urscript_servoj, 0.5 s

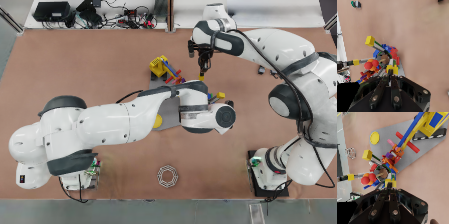R joints 52 26 -24 -95 23 100 -67, 460 -167 205, -37 1 -93, 93 -2 -37, 0. L joints -90 32 13 -89 17 123 4, 220 -153 215, 38 -1 -93, -93 3 -38, 0. Camera -83 20 1058, 34 0 -94, 0 -100 0
servoj([0.9139, 0.4580, -0.4165, -1.6623, 0.3930, 1.7440, -1.1738]) # right
rq_move(255) # right
servoj([-1.5643, 0.5589, 0.2216, -1.5494, 0.3041, 2.1532, 0.0665]) # left
rq_move(254) # left

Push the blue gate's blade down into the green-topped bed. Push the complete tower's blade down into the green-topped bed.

servoj([0.9166, 0.4653, -0.4018, -1.7100, 0.4146, 1.7777, -1.1856]) # right
servoj([-1.5476, 0.6124, 0.2251, -1.5450, 0.3070, 2.1985, 0.0614]) # left
rq_move(255) # left
